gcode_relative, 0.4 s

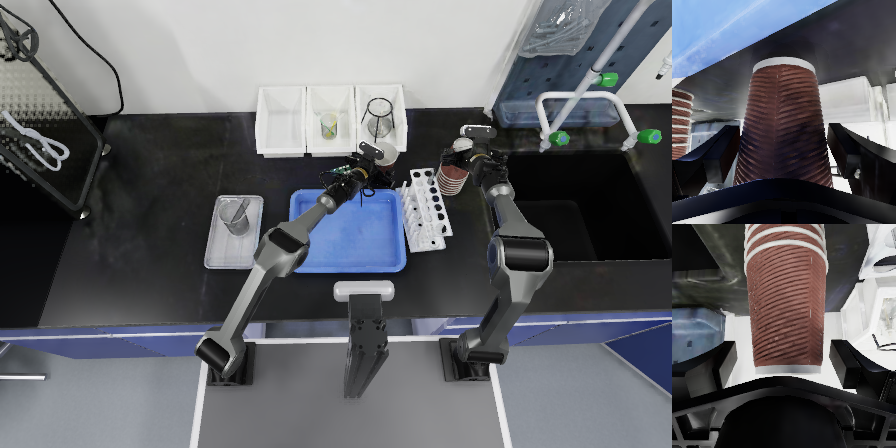R 526 -344 178, 77 -6 -64, 9 100 1, 85. L 567 -112 77, 69 -51 -51, 60 80 0, 76. Camera -144 33 1047, 46 -1 -89, -2 -100 0

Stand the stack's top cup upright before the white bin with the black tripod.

T1 G91 G1 X9.8 Y-0.5 Z-7.8 A0.0 B0.0 C0.0 S85.6
T2 G91 G1 X-0.8 Y0.1 Z-4.7 A0.0 B0.0 C0.0 S75.3
